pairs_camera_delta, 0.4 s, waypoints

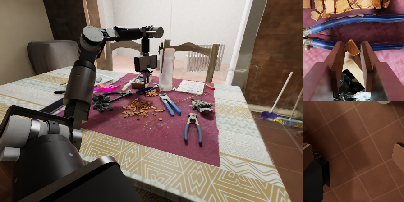R 538 340 -149, 19 75 64, 65 39 -66, 74. L -33 -125 932, 0 89 46, -75 30 -58, 15. Base. Head 50 28. Camera 387, 0 -89 -46

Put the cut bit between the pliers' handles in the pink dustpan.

R: position x=+0 y=+0 z=+0 | L: position x=-12 y=-8 z=+3 rotation rx=+0.5 ry=-1.2 rz=-0.7 grip=-2 | base forward=+0 left=+0 turn_left=-0.1 | head pan=-0.1 tilt=+0.0
